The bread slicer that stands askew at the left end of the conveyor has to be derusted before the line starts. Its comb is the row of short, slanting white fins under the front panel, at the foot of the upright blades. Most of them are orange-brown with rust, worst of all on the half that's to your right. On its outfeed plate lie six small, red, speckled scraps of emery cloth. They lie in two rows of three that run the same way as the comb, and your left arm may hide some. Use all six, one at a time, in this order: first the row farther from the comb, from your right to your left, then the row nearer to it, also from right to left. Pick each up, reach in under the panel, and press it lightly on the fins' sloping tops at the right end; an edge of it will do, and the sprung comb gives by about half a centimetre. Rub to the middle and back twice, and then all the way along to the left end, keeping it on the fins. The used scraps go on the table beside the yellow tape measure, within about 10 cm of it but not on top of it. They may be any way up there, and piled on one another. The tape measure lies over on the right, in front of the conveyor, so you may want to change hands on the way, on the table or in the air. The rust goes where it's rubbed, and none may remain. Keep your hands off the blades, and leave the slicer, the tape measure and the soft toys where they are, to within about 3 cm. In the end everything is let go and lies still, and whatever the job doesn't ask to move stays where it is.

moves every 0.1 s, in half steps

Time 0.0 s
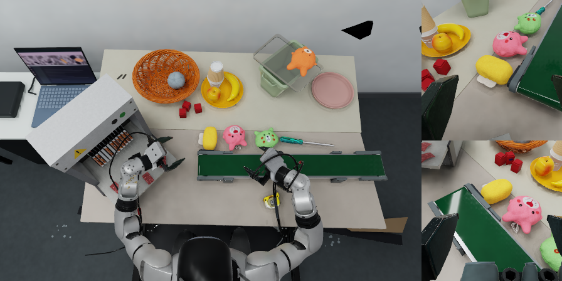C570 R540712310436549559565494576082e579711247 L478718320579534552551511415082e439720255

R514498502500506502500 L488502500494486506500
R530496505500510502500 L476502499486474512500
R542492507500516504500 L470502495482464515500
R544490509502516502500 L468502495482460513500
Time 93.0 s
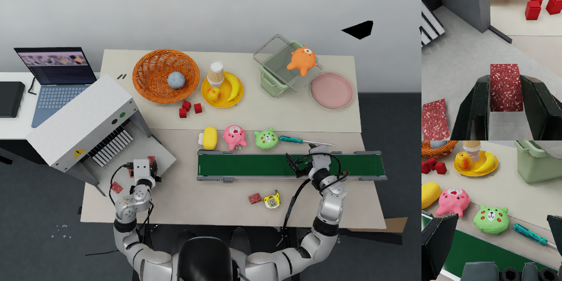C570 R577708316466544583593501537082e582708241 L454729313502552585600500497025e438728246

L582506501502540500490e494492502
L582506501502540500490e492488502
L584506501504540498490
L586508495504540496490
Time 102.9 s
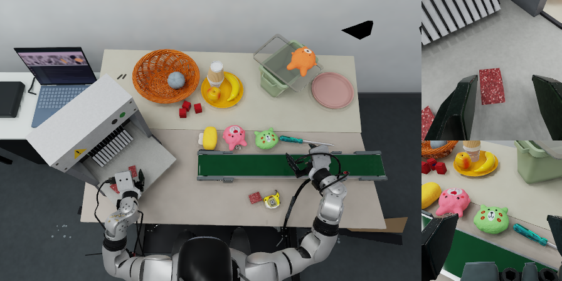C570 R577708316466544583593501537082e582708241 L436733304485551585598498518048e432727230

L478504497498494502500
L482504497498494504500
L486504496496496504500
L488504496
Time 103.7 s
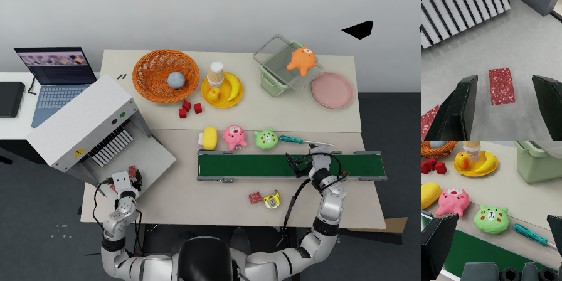C570 R577708316466544583593501537082e582708241 L433733303482551584598500521048e432727230

L496502498
hold
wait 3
L500522512502490500500
L499544522502480500500
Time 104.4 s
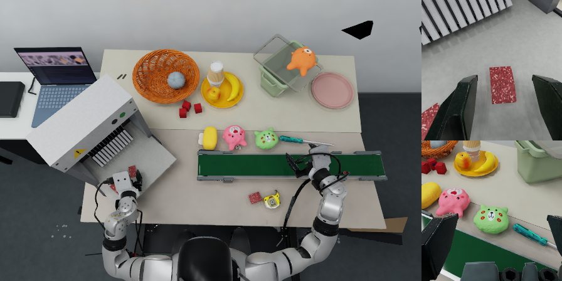C570 R577708316466544583593501537082e582708241 L433735304480552583597499524048e433728230

L497546522502482500500
L496536514500492502500
L498524506
L502522502
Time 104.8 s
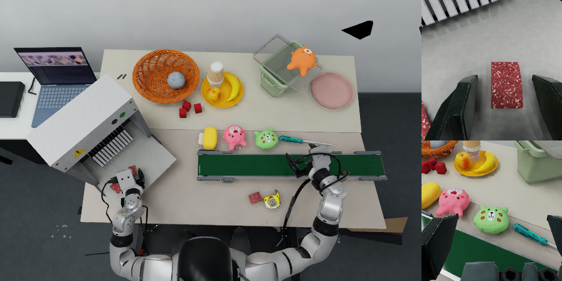C570 R577708316466544583593501537082e582708241 L432741306475551582596500530048e436731230

L502514502500500500460
L504510502500500500460
L508510500498502500467
L508510500498502500475
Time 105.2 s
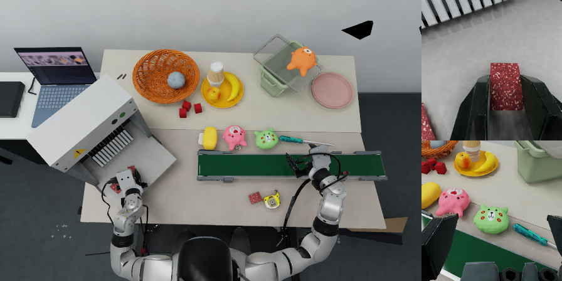C570 R577708316466544583593501537082e582708241 L432742307473550582595500531026e436731230

L508510498496504500475
L508510498496504498475
L508498498
L506486498
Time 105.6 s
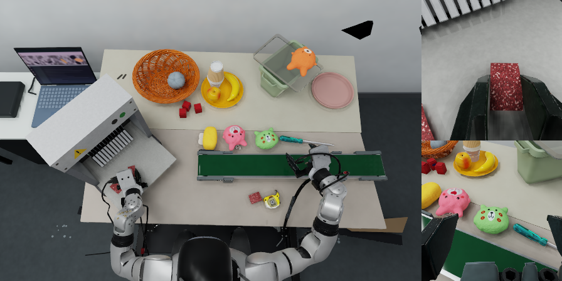C570 R577708316466544583593501537082e582708241 L432741307474551582595500530026e436731231

L502468506
L496448514
L492456514
L494478506
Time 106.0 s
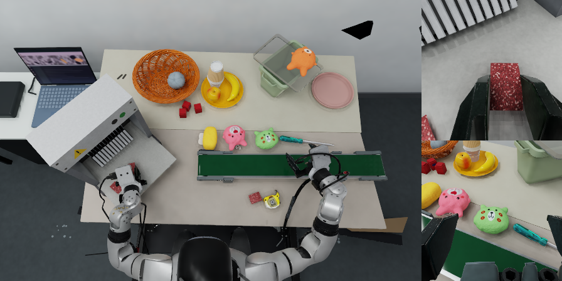C570 R577708316466544583593501537082e582708241 L433737308476553582596501528026e435729235

L494488502
L494486504506496500490
L494486504506496500490
L496488504
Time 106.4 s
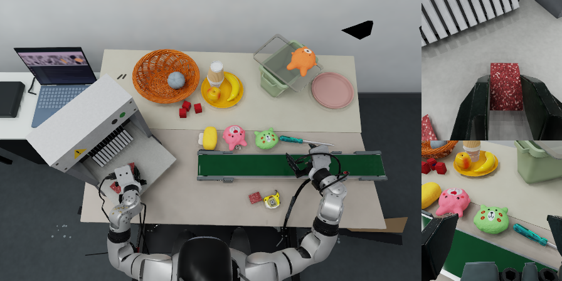C570 R577708316466544583593501537082e582708241 L433736308475552582596500529026e435729235

L498492502
L498494502
L500496502
hold
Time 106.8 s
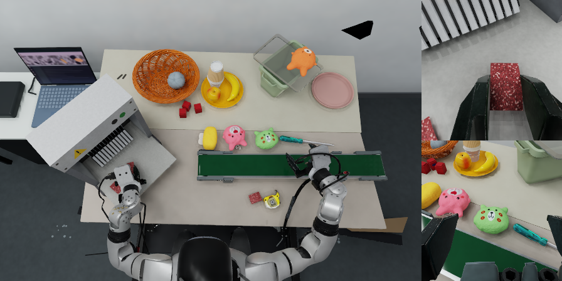C570 R577708316466544583593501537082e582708241 L432735308475551582596500529026e435729236

hold
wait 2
L498496514500488500490
L497490528500474500490
L497494538498464500490
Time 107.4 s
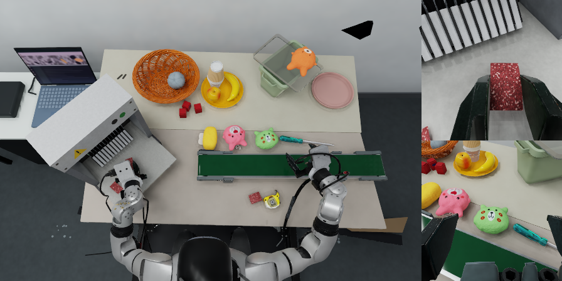C570 R577708316466544583593501537082e582708241 L432732312467549581592499538026e437729241

L497502540494462498490
L496504546494462500490
L492506550494462500490
L492508554494464502490
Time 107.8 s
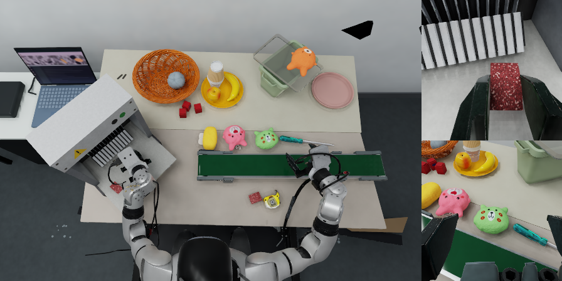C570 R577708316466544583593501537082e582708241 L432730322451550571582498558026e444727254

L492510558494464502490
L494510560494468504490
L494512562494472504490
L491518544496484504490
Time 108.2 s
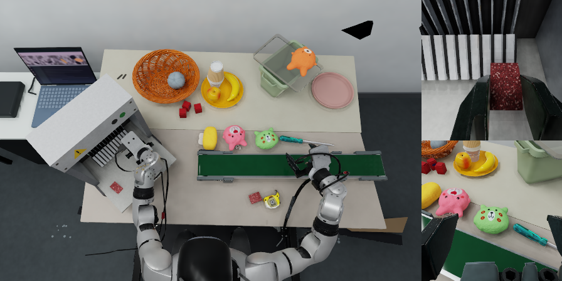C570 R577708316466544583593501537082e582708241 L431731332438551560569499572026e452722264

L487524524496494504490
L490520514
L497512518
L494502506
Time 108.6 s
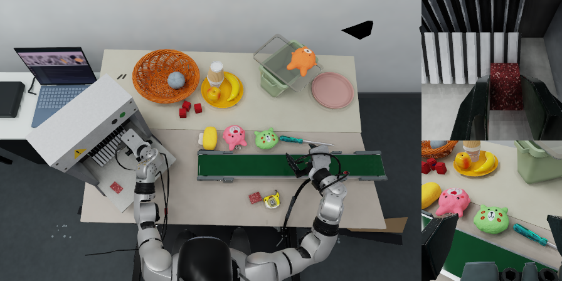C570 R577708316466544583593501537082e582708241 L429735335437552557568501574026e452720265

L492498494
L477496475
L463496457
L456496449
